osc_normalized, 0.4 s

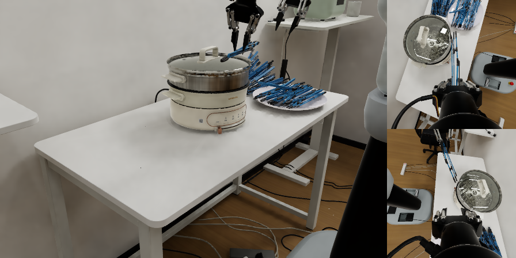R 427 -130 327, 14 40 -91, 99 -2 14, 50. L 393 171 306, 19 -15 -97, -94 -30 -14, 21. Camera -132 948 483, 61 -69 -40, -75 -66 0

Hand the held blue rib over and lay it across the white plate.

[-0.025, 0.259, 0.212, 0.026, -0.016, 0.002, -0.11, 0.082, -0.301, 0.161, 0.022, -0.015, -0.291, 1.00]
